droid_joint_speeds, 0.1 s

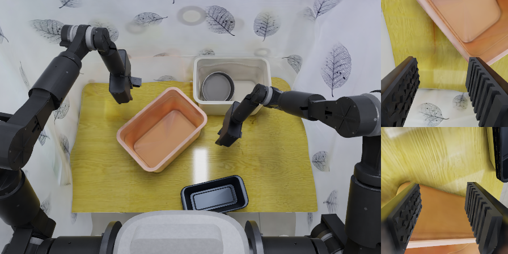R joints 37 93 100 95 21 43 99, 389 -129 185, -19 32 -93, -93 24 28, 36. L joints -69 100 84 -89 -8 -68 -99, 505 192 337, 0 0 -100, -100 -4 0, 36. Camera 73 -32 1182, 34 1 -94, 0 -100 -2

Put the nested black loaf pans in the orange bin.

[-0.18, 0.18, 0.24, 0.26, -0.23, -0.17, -0.45, 0.56, 0.00, 0.00, 0.00, 0.00, 0.00, 0.00, 0.00, 0.55]
